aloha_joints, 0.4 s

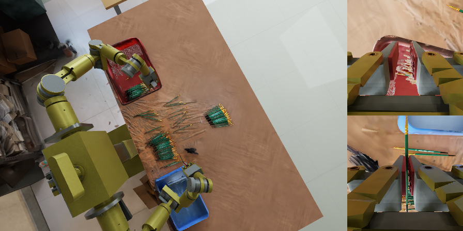R joints -58 93 -118 107 40 -136 -37, 384 -265 113, -18 19 -97, -98 -4 17, 3. L joints -133 -61 144 -111 -57 98 14, 446 291 111, 4 -20 -98, -98 -21 0, 16. Camera 426 -26 1287, 4 7 -100, 89 -46 0
[-2.324, -1.064, 2.520, -1.940, -0.997, 1.709, 0.249, 0.19, -1.006, 1.622, -2.054, 1.875, 0.694, -2.366, -0.648, 0.04]

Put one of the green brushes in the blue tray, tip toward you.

[-2.321, -1.135, 2.531, -1.929, -0.913, 1.730, 0.039, 0.22, -1.019, 1.579, -2.000, 1.899, 0.779, -2.397, -0.487, 0.00]
